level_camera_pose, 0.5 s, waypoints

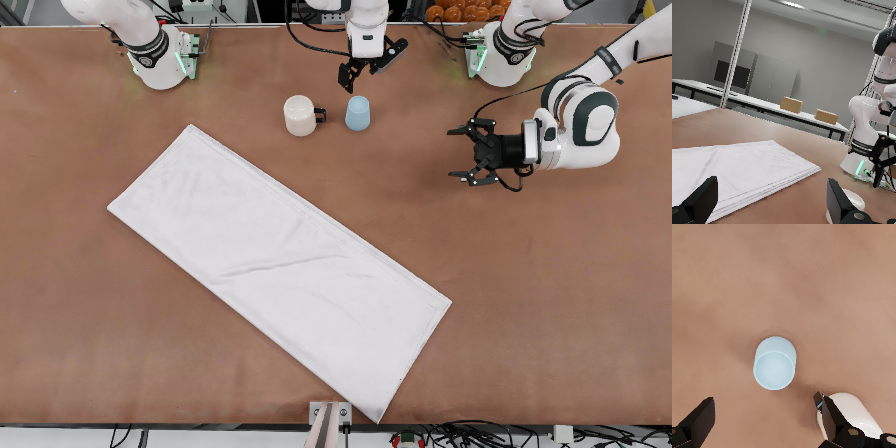R 55 859 679, 0 100 0, -69 0 -72, 89. L 241 797 435, -100 0 -2, -2 -27 96, 89. Camera 1047, -1 95 32, 100 1 0
R514715420500600500431500428089 L560699359400500498498473596089

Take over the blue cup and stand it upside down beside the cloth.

R514715420501600500431501428089 L560699359400501498498473596089
